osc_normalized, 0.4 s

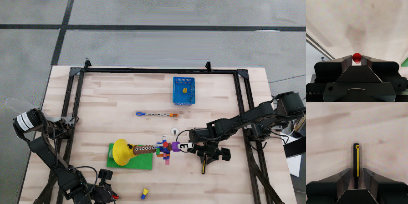R -127 -214 13, -52 10 -85, 21 98 -1, 22. L -282 193 37, -13 -63 -76, 98 -19 -1, 16. Camera -296 25 1045, 42 0 -91, 1 -100 0

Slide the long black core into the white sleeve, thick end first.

[-0.002, 0.008, 0.007, 0.009, 0.004, -0.003, 1.00, 0.000, 0.000, 0.000, 0.000, 0.000, 0.000, 1.00]
